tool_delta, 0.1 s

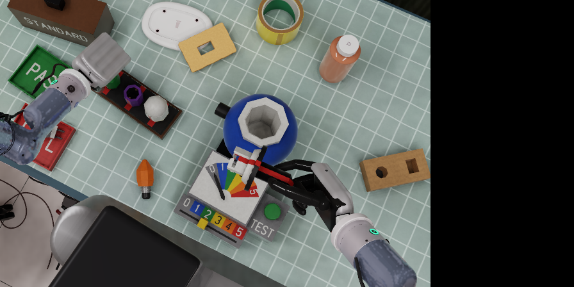R 92 816 133, -90 -2 43, 29 71 64, 25, tips -13 73 144, -28 112 142, -27 76 81, -46 83 80, -63 89 75. L -222 1048 381, 2 100 -3, 63 1 78, 35, tips 13 66 143, 28 118 141, 26 80 79, 43 81 74, 61 89 69. Camera 1109, 0 98 22, 100 0 0

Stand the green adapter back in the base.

R500500500500500500475t500499500i500499500 L499500507500499500465t500500500i500500500
